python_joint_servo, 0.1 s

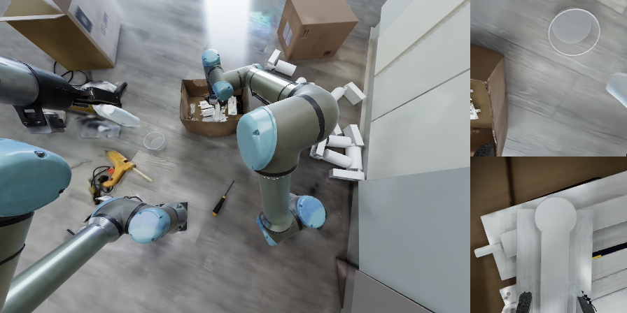R joints 109 -53 81 -119 -90 28, 621 47 61, 0 0 -100, 15 99 0, 32. L joints 72 -127 113 -103 -82 -16, 372 367 423, 46 1 -89, -2 100 1, 88. Camera 76 6 771, 29 -6 -96, -7 -100 4
right.servo_j([1.903, -0.921, 1.415, -2.077, -1.579, 0.491])
right.gripper.move(0.032)
left.servo_j([1.265, -2.211, 1.964, -1.797, -1.425, -0.275])
left.gripper.move(0.088)

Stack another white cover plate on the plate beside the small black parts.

right.servo_j([1.904, -0.907, 1.425, -2.096, -1.579, 0.492])
right.gripper.move(0.033)
